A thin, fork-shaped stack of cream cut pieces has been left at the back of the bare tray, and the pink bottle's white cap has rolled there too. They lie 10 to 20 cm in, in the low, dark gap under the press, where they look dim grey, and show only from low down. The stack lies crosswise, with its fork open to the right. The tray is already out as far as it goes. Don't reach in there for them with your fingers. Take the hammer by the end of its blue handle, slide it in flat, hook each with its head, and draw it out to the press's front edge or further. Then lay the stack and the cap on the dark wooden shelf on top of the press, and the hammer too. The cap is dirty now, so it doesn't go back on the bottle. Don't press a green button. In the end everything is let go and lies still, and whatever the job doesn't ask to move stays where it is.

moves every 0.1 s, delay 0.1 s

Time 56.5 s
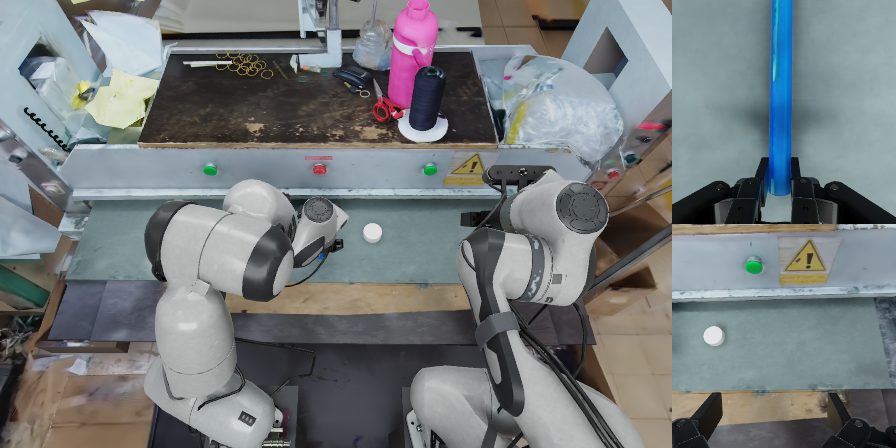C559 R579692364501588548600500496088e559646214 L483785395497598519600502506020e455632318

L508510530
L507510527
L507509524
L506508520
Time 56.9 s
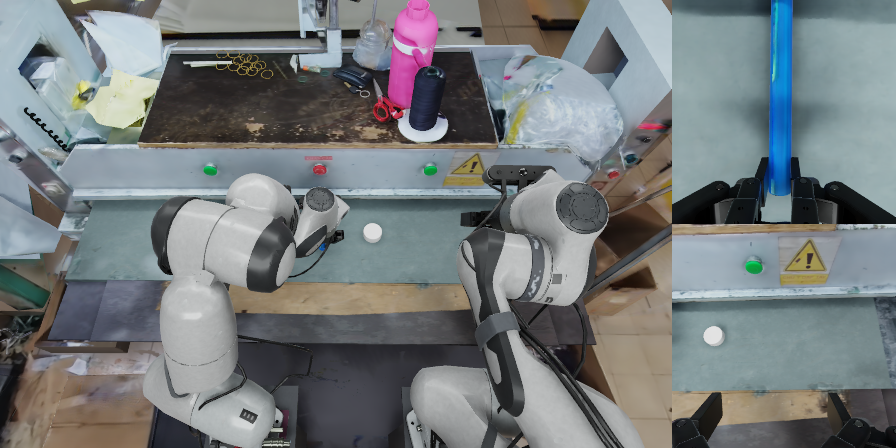C559 R579692364501588548600500496088e559646214 L484785402497598519600502506020e455635322

L505509518501501498490
L505510516
L505511516502501498490
L504511517503501498490
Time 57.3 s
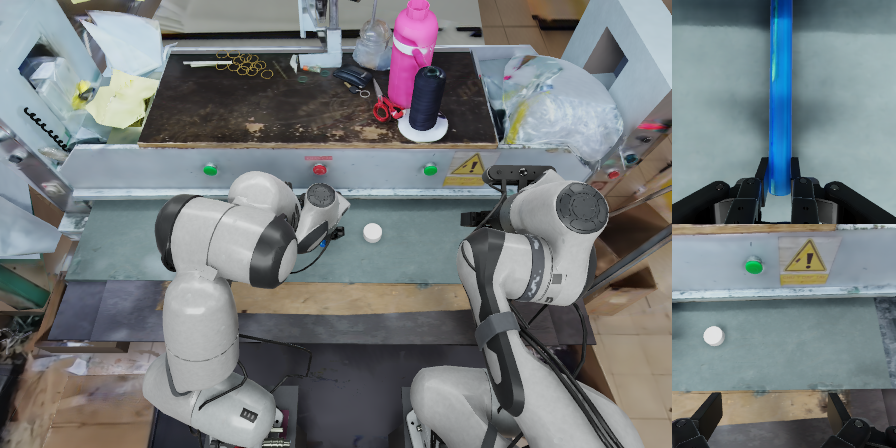C559 R579692364501588548600500496088e559646214 L484786405497598519600502506020e455636324

L504511516503501498490
L504509514503501497490
L505508512502501497490
L505507511502501497490
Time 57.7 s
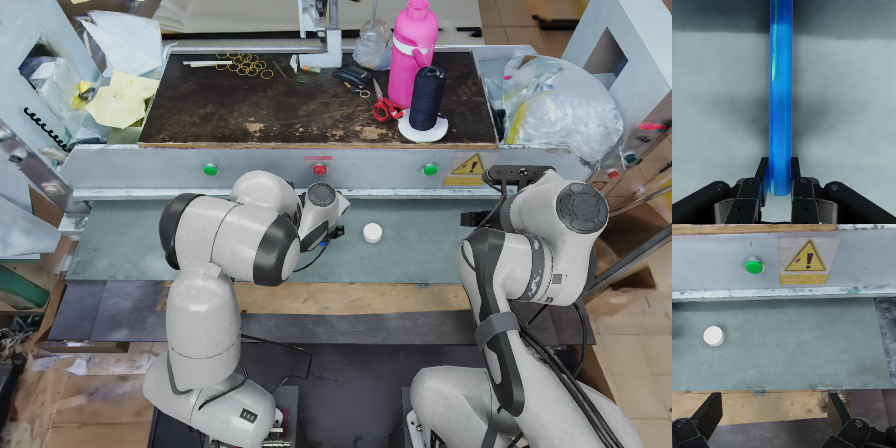C559 R579692364501588548600500496088e559646214 L484787407497598520600502506020e456638325

L505506511502501497490
L504506510502501497490
L504506509502501497490
L503504507
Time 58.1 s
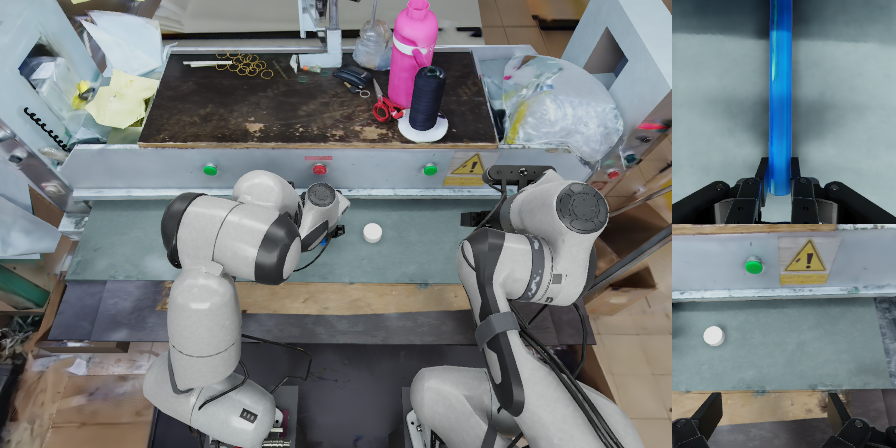C559 R579692364501588548600500496088e559646214 L484788408497598521600501506020e456638326

L502502504
hold
hold
hold
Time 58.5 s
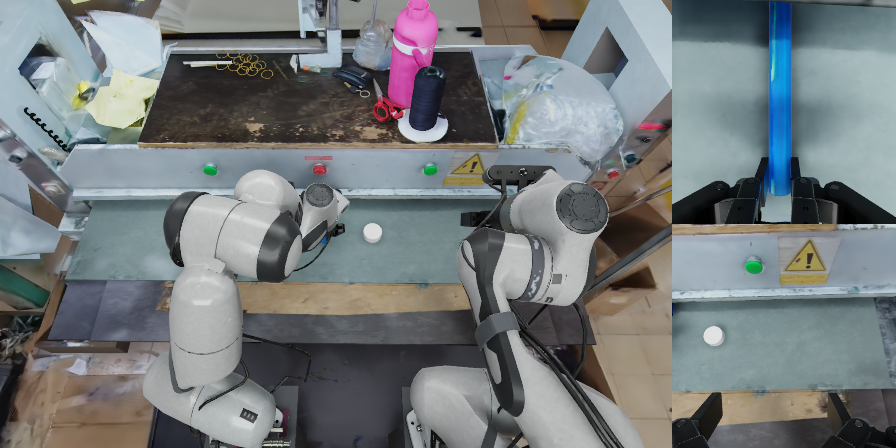C559 R579692364501588548600500496088e559646214 L485789410499598522600500505020e456639327

hold
hold
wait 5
L500502498500500500526
L500503498500500500526
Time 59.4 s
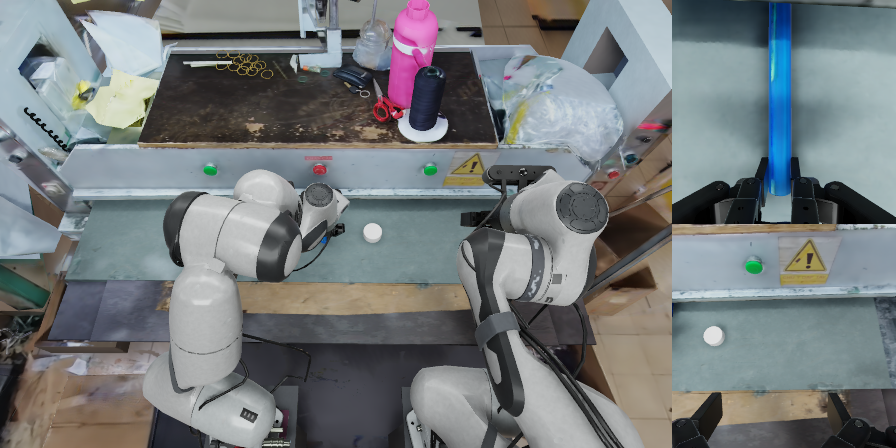C559 R579692364501588548600500496088e559646214 L485789410499598522600499505020e456640327

L500505500494500500526
L499508501488500501518
L496507503487500501509
L495505505491499502500
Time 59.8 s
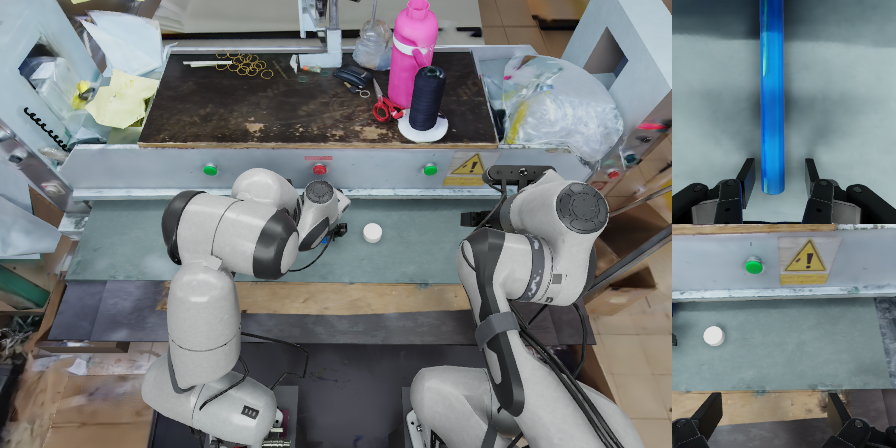C559 R579692364501588548600500496088e559646214 L486790409501599517600498504046e455640329

L495504503495499502500
L496503499496499502500
L497502496496500502500
L496502496497500502500
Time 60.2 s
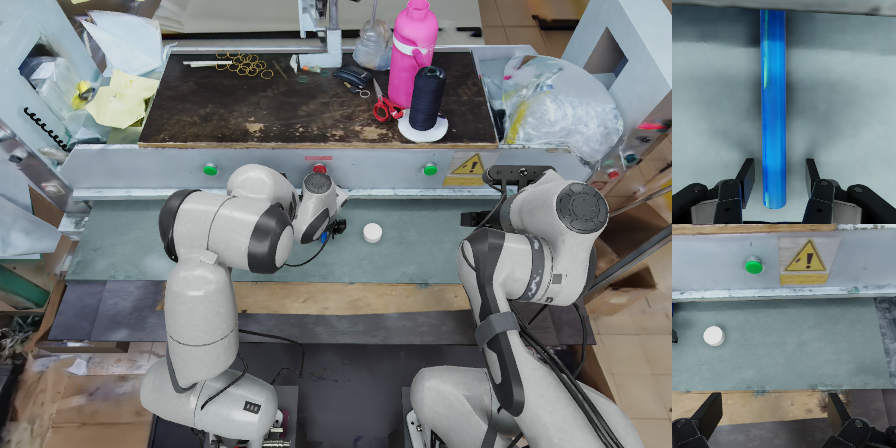C559 R579692364501588548600500496088e559646214 L486791411501599513600498505046e453642331

L496502497498499502500
L496501498
L497501498
L497501499
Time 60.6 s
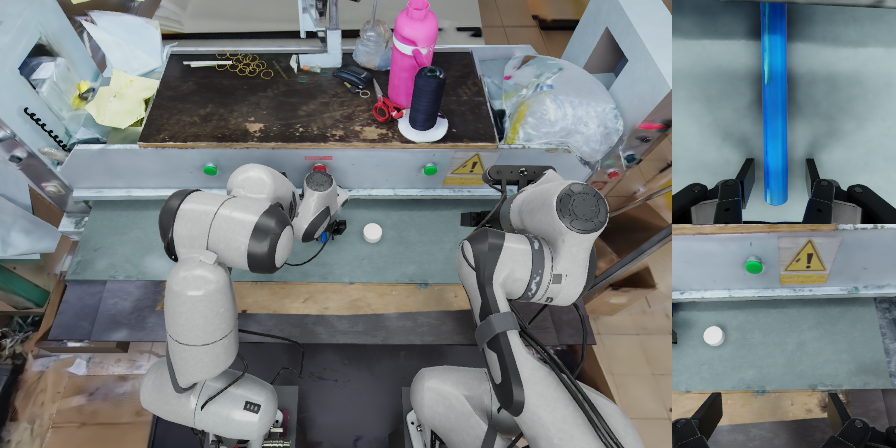C559 R579692364501588548600500496088e559646214 L485791411500599511600499505046e453642331

L498501499
L498501499
L498501499
L498501499
L498501499
L498501499
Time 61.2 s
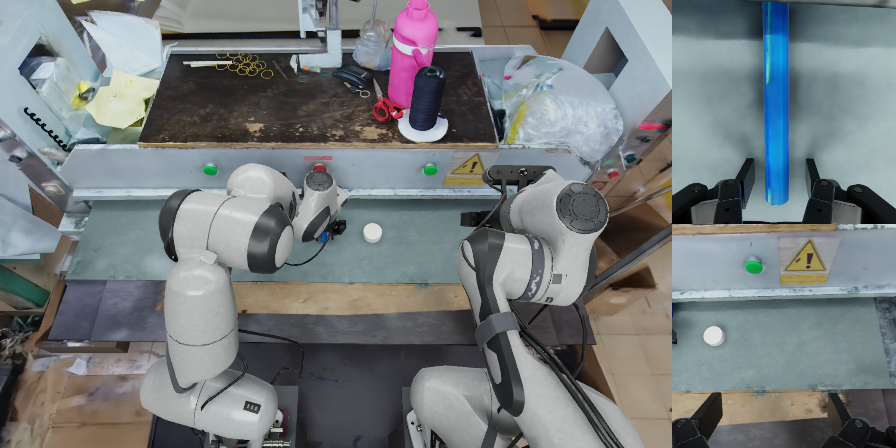C559 R579692364501588548600500496088e559646214 L485791410500599511600499505046e453642331

hold
hold
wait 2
L499501499500501500460
L499501499500501500460
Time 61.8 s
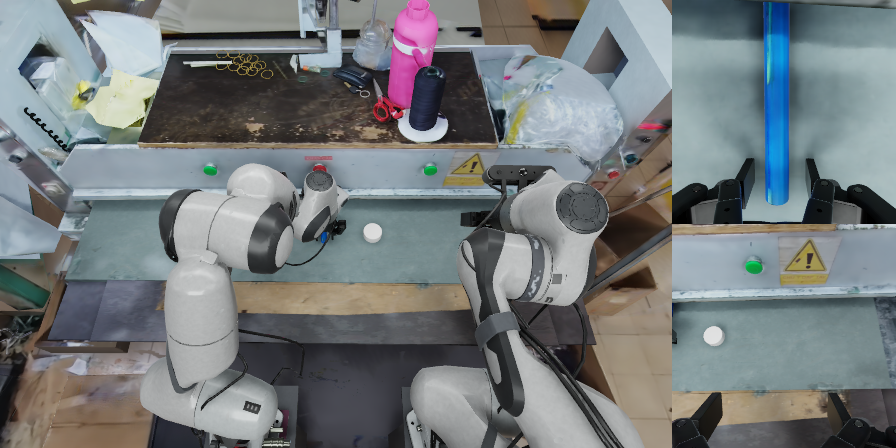C559 R579692364501588548600500496088e559646214 L485791411500599511600499505045e453642331

L498501499500501500460
L498499498500501500466
L498500497499501501475
L498500497499501501479
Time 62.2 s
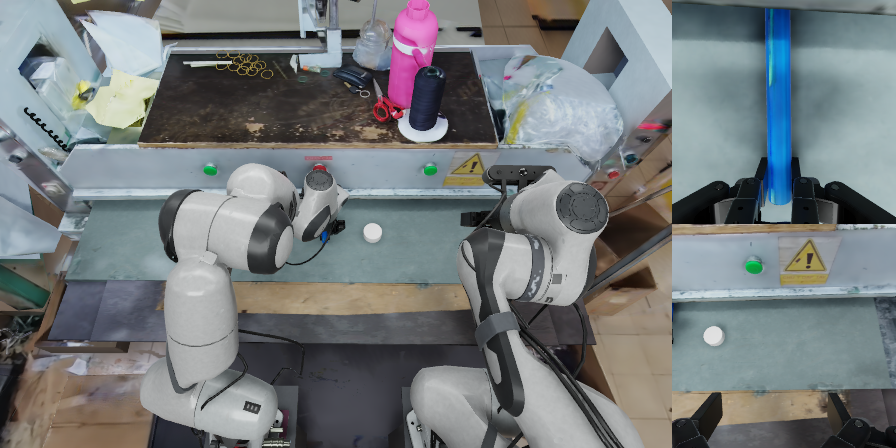C559 R579692364501588548600500496088e559646214 L485790411500599511600499505021e453642331

L498500497499501501479
L498500497499501501479
L498500497
L498500497
L498500497
L498500497
L499500497
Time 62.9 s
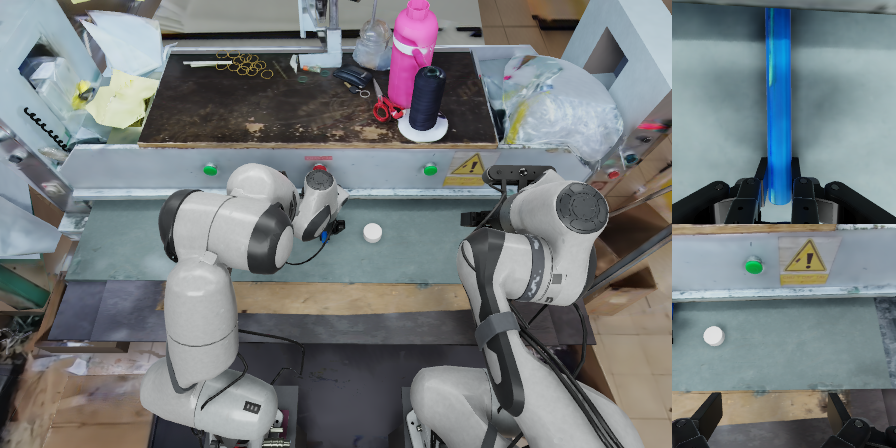C559 R579692364501588548600500496088e559646214 L485790411500599511600500505021e453642331

L499500497
L499500498
L499500498
L499500498
hold
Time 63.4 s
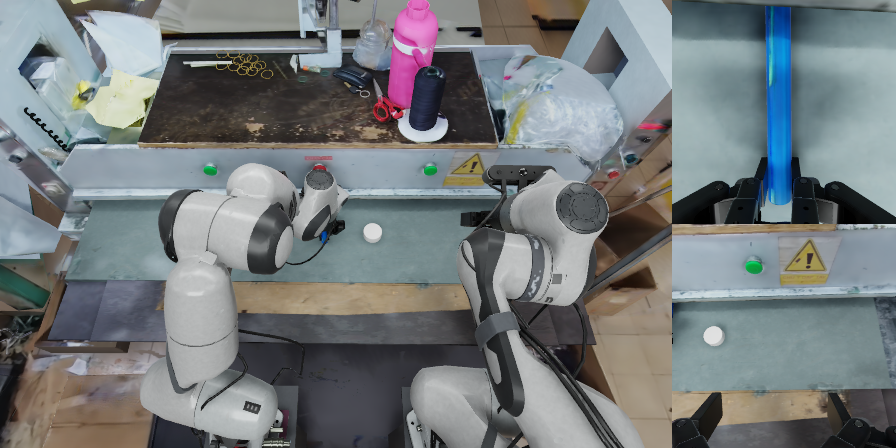C559 R579692364501588548600500496088e559646214 L485790411499599510600500505021e453641331

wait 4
L493494497498500499490
L485487496495499499490
L476487496495498499490
L471487498497497498490
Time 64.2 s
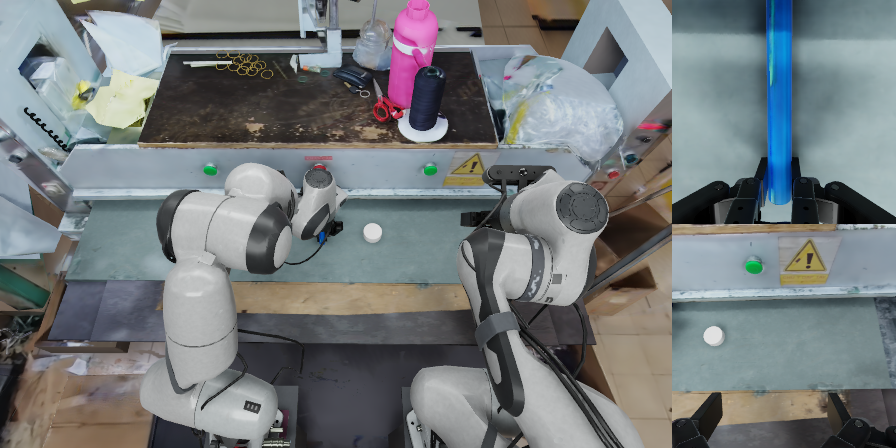C559 R579692364501588548600500496088e559646214 L482790409498600507600502503021e452641331

L469487501499496497490
L470487503501495497490
L470487505502495496490
L471487506502495496490
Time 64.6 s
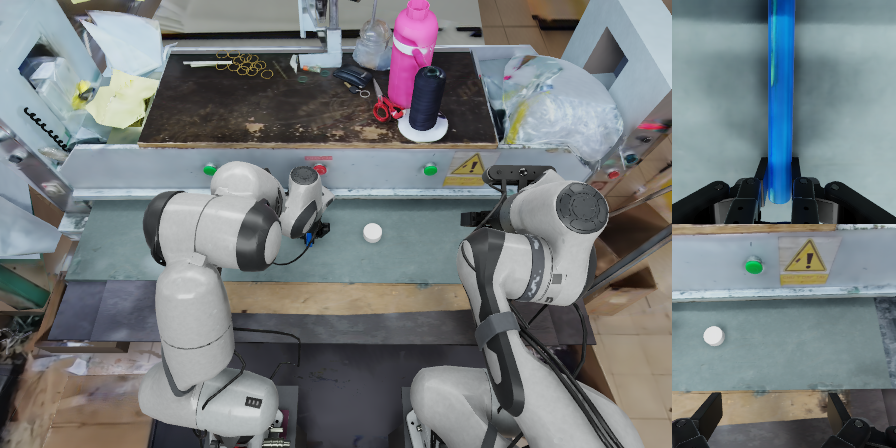C559 R579692364501588548600500496088e559646214 L472790407497600503600503504021e447640330

L472487505503494496490
L472487503503493496490
L482487496504490497490
L492487492505488497490
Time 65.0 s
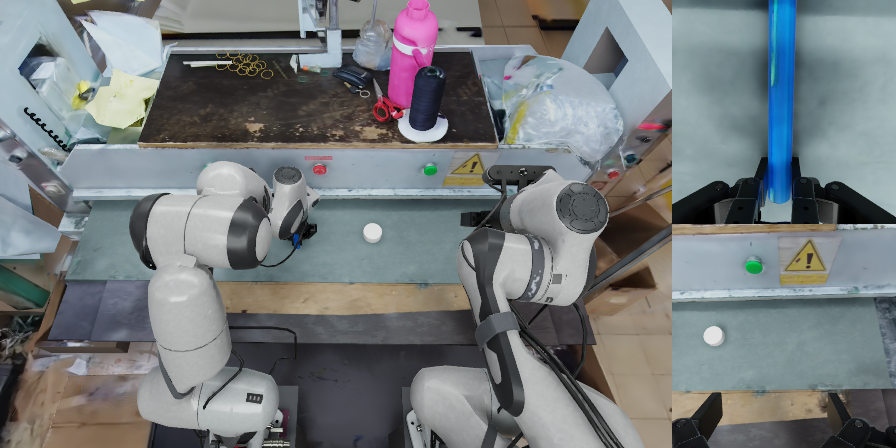C559 R579692364501588548600500496088e559646214 L462790405497600501600503506021e444638329

L500487490505488497490
L505487494505489497490
L506487496505490497490
L507487499506490497490
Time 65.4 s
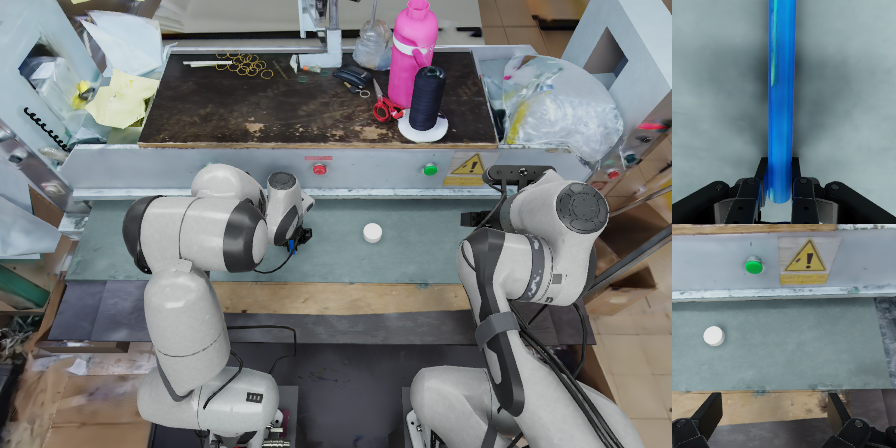C559 R579692364501588548600500496088e559646214 L459790400497600500599503512021e443636327

L507487500506490497490
L507487500506490497490
L507487500506490497490
L507487500506490497490
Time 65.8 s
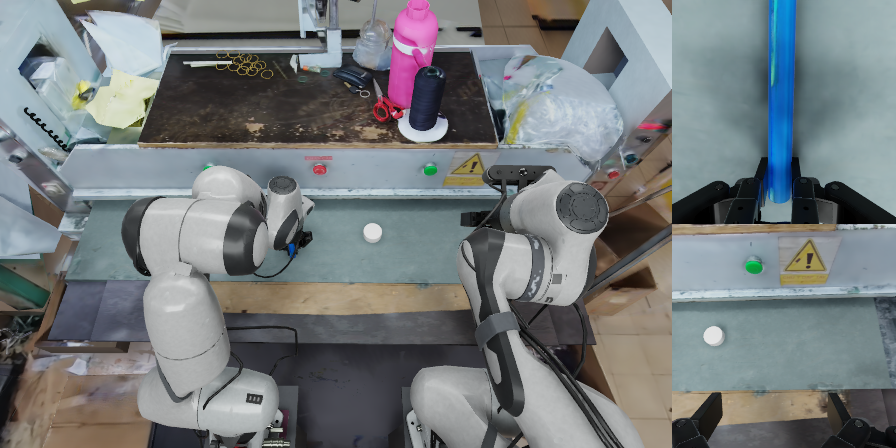C559 R579692364501588548600500496088e559646214 L459790397496600500599504517021e444635325

L507487502506491497490
L507487506506492497490
L506487508506493496490
L506487511506494496490
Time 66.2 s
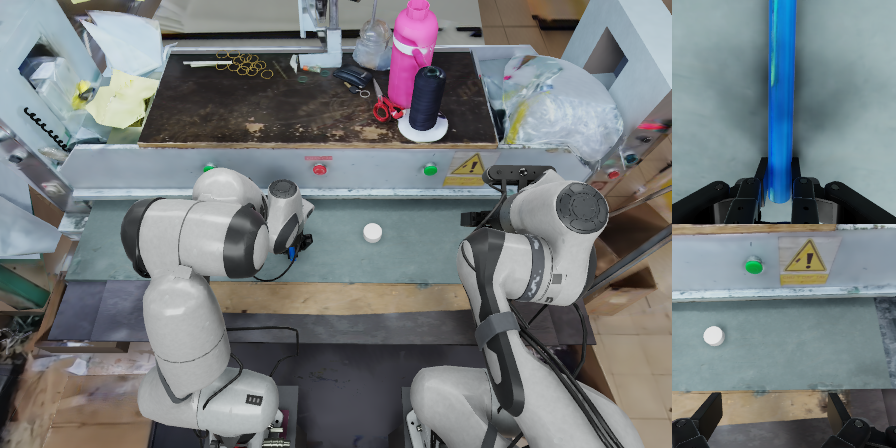C559 R579692364501588548600500496088e559646214 L460790394496600500598504520021e444634324

L506487511506494497490
L506487512506494497490
L506487511505495497490
L504489509504497498490
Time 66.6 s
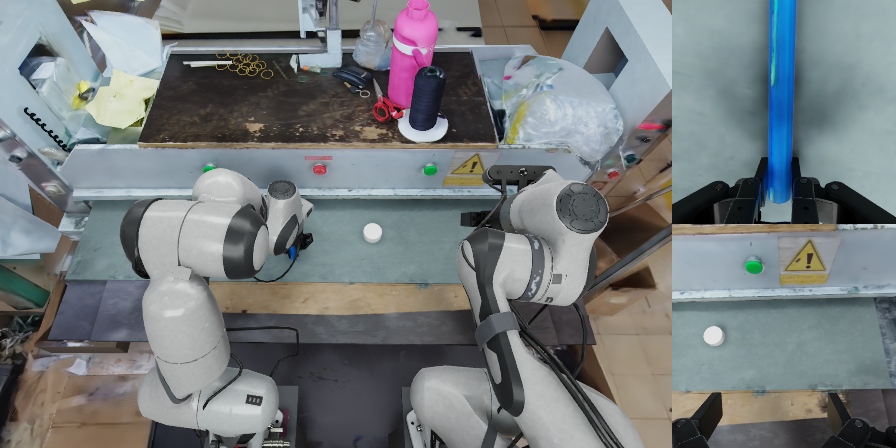C559 R579692364501588548600500496088e559646214 L460789395498600502597502524021e444634323

L503492507
L502496504
L501499502
L501502501
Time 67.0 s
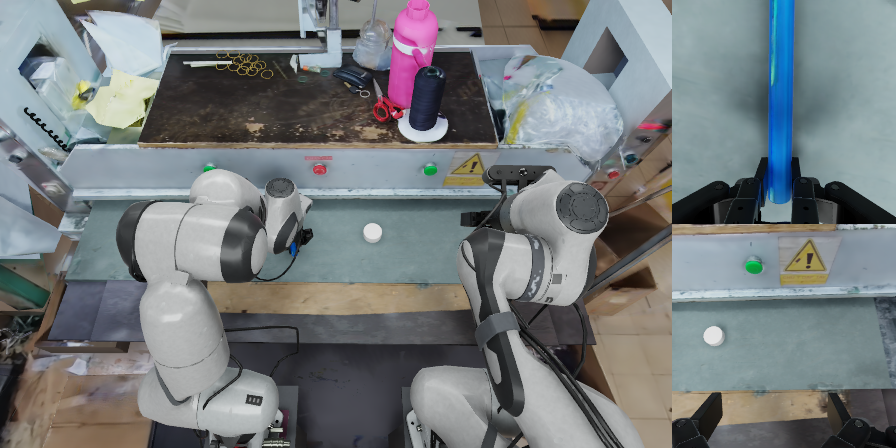C559 R579692364501588548600500496088e559646214 L461786397499600505597500526021e444633321

L501503500
L501503500
L501503500
L501503500
L501503500
L501503500
L501503500
L501503500
L498503486499500500490
L496503471499498500490
L493503457499497500490
L490500447499496500490
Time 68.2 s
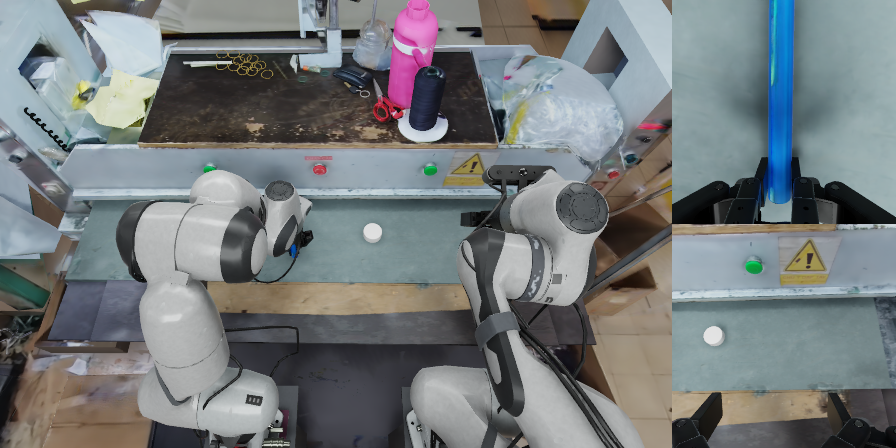C559 R579692364501588548600500496088e559646214 L461788395499600506597499526021e444632321

L488496442499494501490
L487492441500494501490
L486490442500494501490
L485490442500494501490
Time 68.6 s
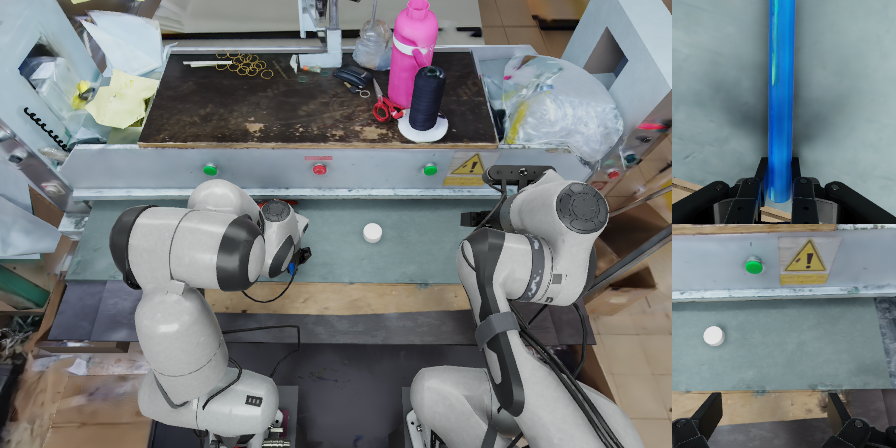C559 R579692364501588548600500496088e559646214 L460790380500600505596499529021e444630316

L485491443500494501490
L486491444500494502490
L490491459500496502490
L504491472501497501490
